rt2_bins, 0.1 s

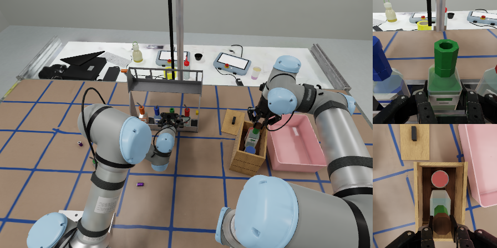R 438 -368 276, 0 0 -100, -26 -97 0, 29. L 619 33 85, 88 -2 -47, -2 -100 0, 47. Camera -110 -63 949, 63 1 -78, 4 -100 1

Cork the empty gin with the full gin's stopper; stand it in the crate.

0 128 128 125 128 128 128 255 128 128 127 128 128 128 235
